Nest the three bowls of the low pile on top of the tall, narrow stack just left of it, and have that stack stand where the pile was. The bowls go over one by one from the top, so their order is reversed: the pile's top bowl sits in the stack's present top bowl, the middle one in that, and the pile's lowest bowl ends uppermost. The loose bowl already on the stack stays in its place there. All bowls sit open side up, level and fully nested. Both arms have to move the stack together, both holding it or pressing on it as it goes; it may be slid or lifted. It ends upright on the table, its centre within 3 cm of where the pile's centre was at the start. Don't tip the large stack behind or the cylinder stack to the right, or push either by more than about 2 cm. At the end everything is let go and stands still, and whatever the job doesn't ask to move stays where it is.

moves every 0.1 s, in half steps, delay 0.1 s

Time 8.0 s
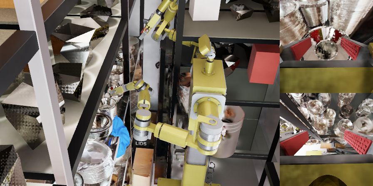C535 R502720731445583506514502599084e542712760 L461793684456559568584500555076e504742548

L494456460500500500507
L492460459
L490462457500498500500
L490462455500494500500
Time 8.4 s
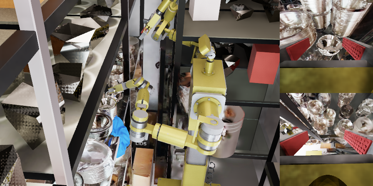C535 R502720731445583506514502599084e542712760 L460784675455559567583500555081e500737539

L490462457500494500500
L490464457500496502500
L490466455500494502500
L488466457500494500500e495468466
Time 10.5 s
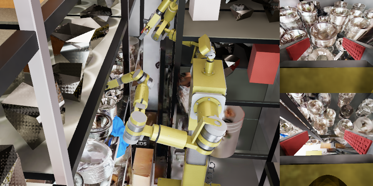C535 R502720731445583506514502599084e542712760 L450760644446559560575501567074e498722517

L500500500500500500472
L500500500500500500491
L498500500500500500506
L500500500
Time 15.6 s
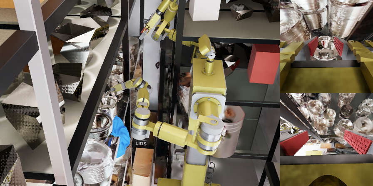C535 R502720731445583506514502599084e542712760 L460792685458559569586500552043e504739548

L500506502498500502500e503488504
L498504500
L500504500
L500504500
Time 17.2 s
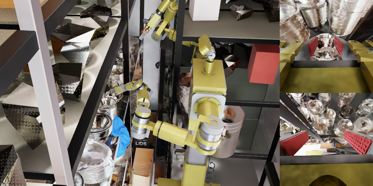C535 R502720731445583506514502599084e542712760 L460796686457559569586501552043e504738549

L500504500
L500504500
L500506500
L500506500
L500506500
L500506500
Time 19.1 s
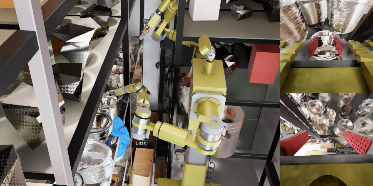C535 R502720731445583506514502599084e542712760 L460800686458559569586501552043e504740550

hold
L500504500
L500506500
L500506500
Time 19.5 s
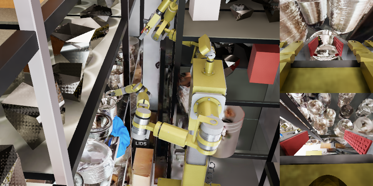C535 R502720731445583506514502599084e542712760 L460801686457559569586501552043e504740550

L500506500
L500504500
L500504500
L500506500
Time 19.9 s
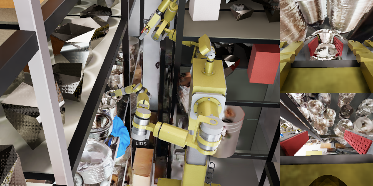C535 R502720731445583506514502599084e542712760 L459802686457559569586501552043e504741550

L500506500
L500506500
L500506500
L502506500
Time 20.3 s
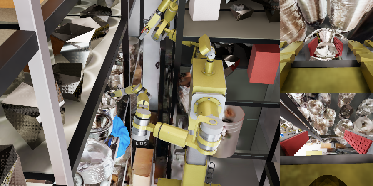C535 R502720731445583506514502599084e542712760 L459803686457559569586501552043e504742550

L502504500
L500504500
L500506500
L502506500
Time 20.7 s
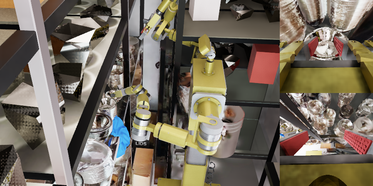C535 R502720731445583506514502599084e542712760 L460804686457559569586501552043e504742550

L500506500
L500506500
L500506500
hold
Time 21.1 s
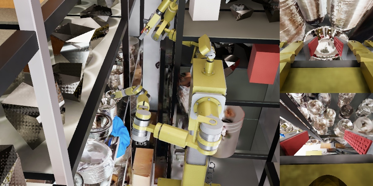C535 R502720731445583506514502599084e542712760 L460805686457559569586501552043e505743550

hold
hold
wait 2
L491510511e508504513
L480524531e522510539
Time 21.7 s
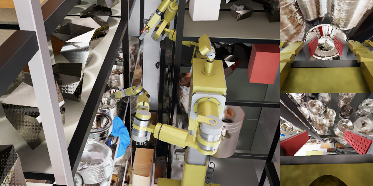C535 R502720731445583506514502599084e542712760 L458806687457558569585501552043e505744551

L481522535e526512543
L493510519e513506522
L501502504
hold
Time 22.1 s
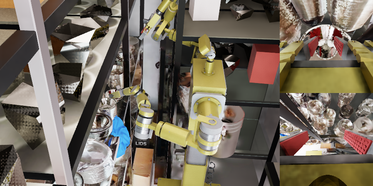C535 R502720731445583506514502599084e542712760 L456809691457559569586501552043e508745557

hold
hold
L500500502502500498540
L500500502502500498540
L500500500500500500530
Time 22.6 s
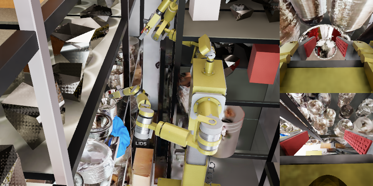C535 R502720731445583506514502599084e542712760 L456809692458558569586500552072e508745557

L500500500500500500511
L500500500500500500509
L500500500500500500509
L500500500500500500509
L500500500500500500509
L500500500500500500509
L500500500500500500509
L500500500500500500509
L500492500500500500509
L500486500500500500509
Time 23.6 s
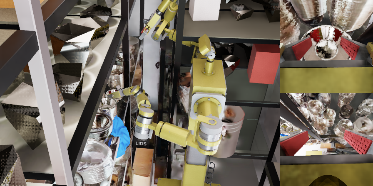C535 R502720731445583506514502599084e542712760 L457809692458559569586500552073e508745556

L501482494500500500509
L505480489500500500506
L506476487
L506472485
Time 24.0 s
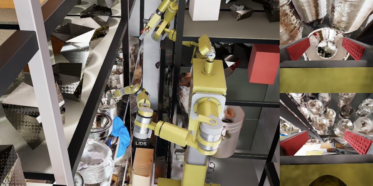C535 R502720731445583506514502599084e542712760 L458804690458559569586500552081e507742554

L508468483
L510466482
L507468481
L507468477
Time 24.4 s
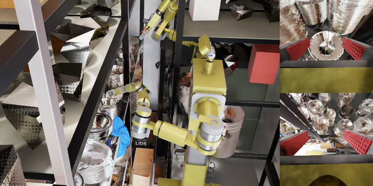C535 R502720731445583506514502599084e542712760 L460798686458559569586500552081e504738549

L505468475
L503470475
L501470476
L500470474
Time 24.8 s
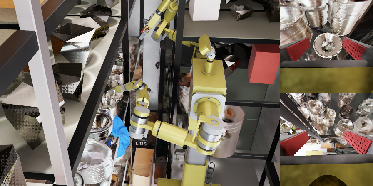C535 R502720731445583506514502599084e542712760 L460791681458559569586500552081e502733543

L498472472
L494470475500496500500
L494470475
L496472472500496500500
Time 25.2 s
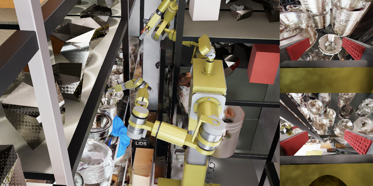C535 R502720731445583506514502599084e542712760 L460785675457559569585500553081e501729538

L492474471500494498500
L492474473500496498500e499472480
L492474471500496500500
L492474469498494500500
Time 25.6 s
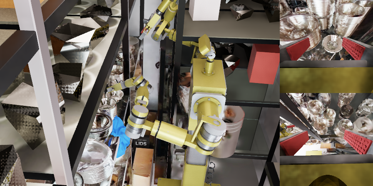C535 R502720731445583506514502599084e542712760 L458779668455559567583500556081e500725533

L492476469
L492476471500496500500
L490478469500494500500
L490478471500494500500
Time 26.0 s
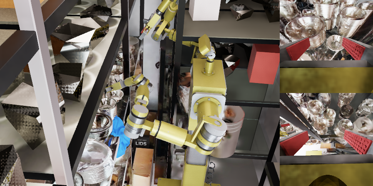C535 R502720731445583506514502599084e542712760 L457774662453560564581500559081e500721529

L490476471
L490476469500496500500
L488476469500494500500
L488478471500496500500
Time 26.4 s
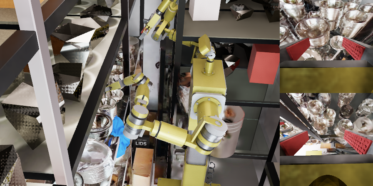C535 R502720731445583506514502599084e542712760 L454769655450560562578500562081e500718524

L488478471500496500500
L488476469498494500500
L488478471498494498500
L488478475
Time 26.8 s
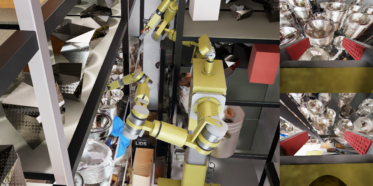C535 R502720731445583506514502599084e542712760 L452765649448561560576500565081e500715520

L489482479500498500500
L490486483500496500500
L494490487
L497492490
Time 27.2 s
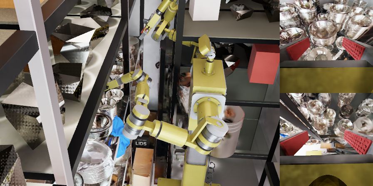C535 R502720731445583506514502599084e542712760 L450762645447561559574500567081e501713517

L497496496
hold
hold
hold
L500500500500500500464
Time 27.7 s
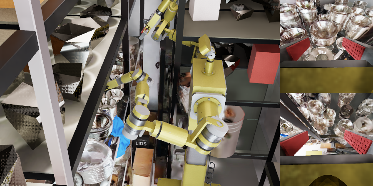C535 R502720731445583506514502599084e542712760 L450761644447561559574500567081e501713517

L500500500500500500464
L500500500500500500472
L500500500500500500491
L500500500500500500506
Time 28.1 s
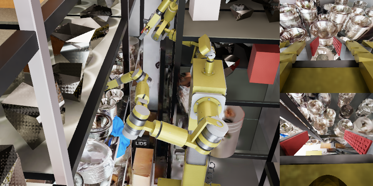C535 R502720731445583506514502599084e542712760 L450761644447561559574500567041e501713517

hold
hold
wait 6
L501508510e499504508
L502528540498504498500e499512535
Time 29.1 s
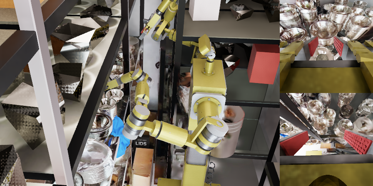C535 R502720731445583506514502599084e542712760 L450761645447561559574500567043e501714520

L505552576497510496500e499524567
L512572603497514494500e505536590
L521582620495516495500e513544607
L528580627498516498500e524548614
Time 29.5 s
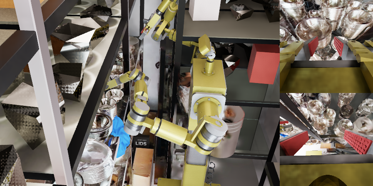C535 R502720731445583506514502599084e542712760 L451775666455564562581500559043e503720535

L536572624500516500500e531548605
L539558608500516502500e535544590
L536540584502512502500e530536567
L523522549502506502500e520522540
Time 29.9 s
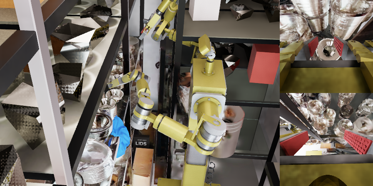C535 R502720731445583506514502599084e542712760 L458787689461563567587500550043e508728554

L509508519e508508513
L503502504
L500500500
hold
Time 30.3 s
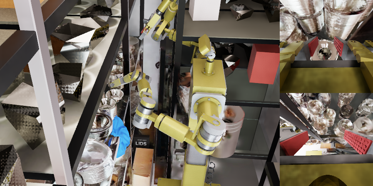C535 R502720731445583506514502599084e542712760 L460788691462563568587501549043e510733558

hold
L490542501502500498500e498526502
L480618503503502495500e497574506
L486634500501504496500e501582508
L497570496e503540506
L500516498
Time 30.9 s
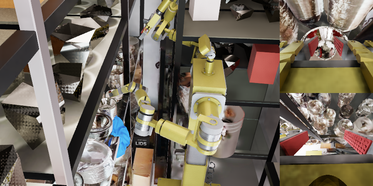C535 R502720731445583506514502599084e542712760 L458809692465563569588497547043e509742558

hold
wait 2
L498498500
L498498498
hold
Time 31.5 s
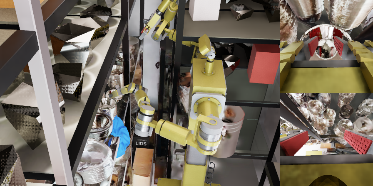C535 R502720731445583506514502599084e542712760 L457809692465563569588498547043e509742558

hold
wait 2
L498498500500500500540
L500498500500500500540
L500500500500500500530
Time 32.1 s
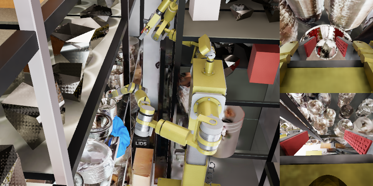C535 R502720731445583506514502599084e542712760 L457808692465563569588498547071e509742558

L498500500500500500511
L500500500500500500507
L500500500500500500507
L500500500500500500507
L500500500500500500507
L500500500500500500507
L500500500500500500507
L500500500500500500507
L500498500500500500507
L500494500500500500507
L500490500500500500507
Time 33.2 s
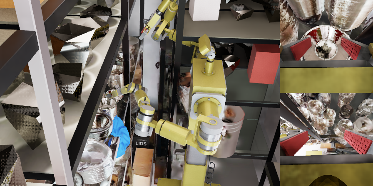C535 R502720731445583506514502599084e542712760 L456808692464563569588498547076e509742558

L500488500500500500507
L500490500500500500507
L500490500500500500507
L500494500500500500507
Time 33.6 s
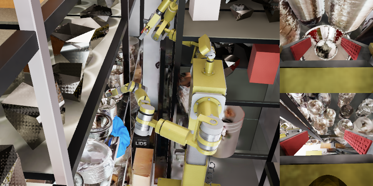C535 R502720731445583506514502599084e542712760 L456806692464563569588498547076e509741558

L500498502500500500507
L500500500500500500507
L500500500500500500507
L500498500500500500507
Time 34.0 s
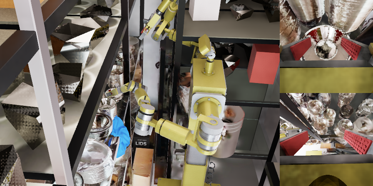C535 R502720731445583506514502599084e542712760 L457805692465563569588498547076e509741558

L500498500500500500507
L498500500500500500507
L500500500500500500507
L500500500500500500507
L500500500500500500507
L502492498500500500507
L503484495500500500507
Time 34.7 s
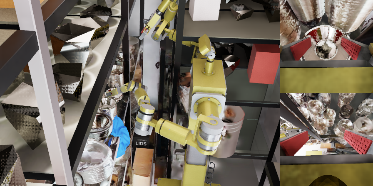C535 R502720731445583506514502599084e542712760 L457805692465563569588497547076e509740558

L503478494500500500507
L503474492500500500507
L501484494500500500507
L500496498500500500507
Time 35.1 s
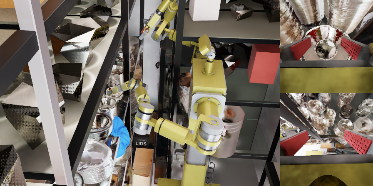C535 R502720731445583506514502599084e542712760 L458801690465563569588497547076e508737556

L500500500500500500507
L500500500500500500507
L501496496500500500507
L505494493500500500507
L507490489500500500507
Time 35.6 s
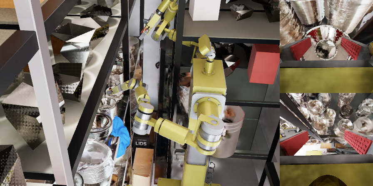C535 R502720731445583506514502599084e542712760 L458800690465563569588497547076e507736554

L508486487500500500507
L508482483500500500507
L507480481500500500507
L505478479500500500507
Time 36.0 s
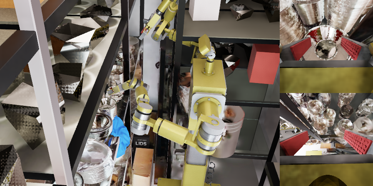C535 R502720731445583506514502599084e542712760 L460797686465563569588497547076e505734550

L503478479500500500507
L501478480500500500507
L501478480500500502507
L499478480500500502507
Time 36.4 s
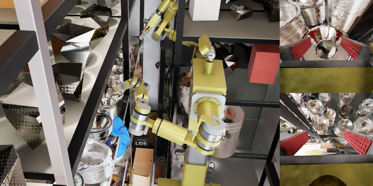C535 R502720731445583506514502599084e542712760 L461792682465563569588497547076e503730546

L497478480500498500507
L497478480500496500507
L497478480500496500507
L497478480500496500507
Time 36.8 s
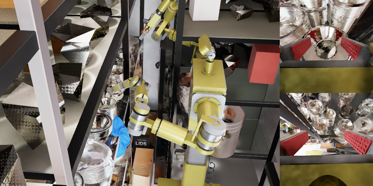C535 R502720731445583506514502599084e542712760 L461787677463563568587497549076e502727541

L495478478500496500507
L495480478500496500507
L495480478498496500507
L495480478498496502507
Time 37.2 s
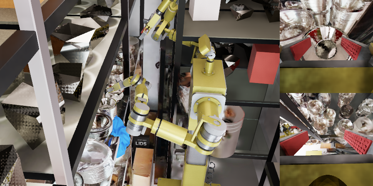C535 R502720731445583506514502599084e542712760 L460783672461563567585498552076e501724538

L493480479500496502507
L493482477500496500507
L493482477500496500507
L495482477500496500507
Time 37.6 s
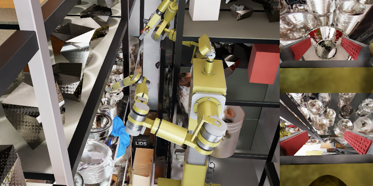C535 R502720731445583506514502599084e542712760 L458779668459563565584498554076e501721534

L492482475500494500507
L493482477500496500507
L493484477500496500507
L490484475500496500507
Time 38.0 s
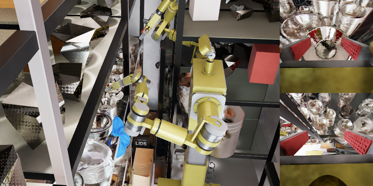C535 R502720731445583506514502599084e542712760 L457776662457564564582498558076e501719530

L493484477498496502507
L493484477498494502507
L493486477500496500507
L491486477500496500507
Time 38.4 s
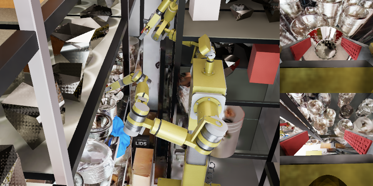C535 R502720731445583506514502599084e542712760 L455772657454564562580499560076e501716527

L491486477500496500507
L494490485500498500507
L494492487500498500507
L494490483500496500507
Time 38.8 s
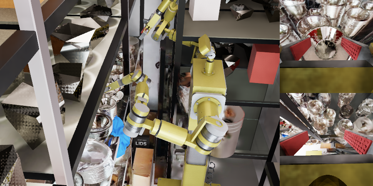C535 R502720731445583506514502599084e542712760 L454770653453564561579499562076e501715524

L494490485500496500507
L494490487500498500507
L494492487500498500507
L494492487500498500507
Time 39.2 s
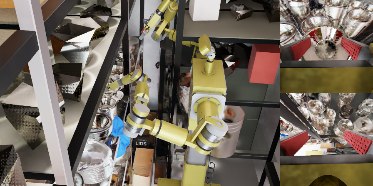C535 R502720731445583506514502599084e542712760 L453768650451564560577500564076e501714522

L496494488500498500507
L497494490500498500507
L497494490500498500507
L497494492500498502507
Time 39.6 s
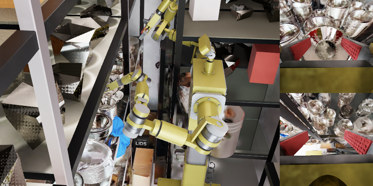C535 R502720731445583506514502599084e542712760 L452767648450564559576500565076e501713520

L497496492500500502507
L497496492500500500507
L495496493500498500507e504488497
L497496494500498500507e504488499
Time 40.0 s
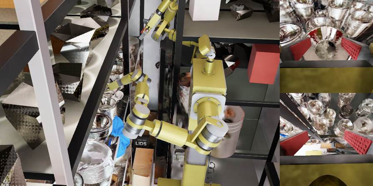C535 R502720731445583506514502599084e542712760 L451766646449563558576500565076e501713519

L497496494498498500507
L497498494500500500507
L497498494500500500507
L497498496500498500507
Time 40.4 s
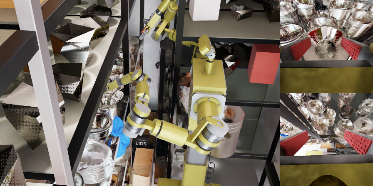C535 R502720731445583506514502599084e542712760 L451765645449564558575500566076e502711518

L500496498500500500507
L497498496500500500507
L497498496500498500507
L499498496500498500507
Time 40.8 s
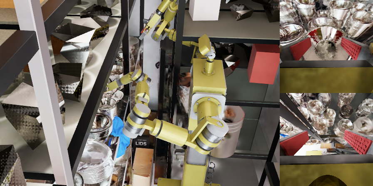C535 R502720731445583506514502599084e542712760 L450765644449564557575500567076e502711518

L499498496500500500507
L497498496500500500507
L497498496500500500507
L499498496500500500507
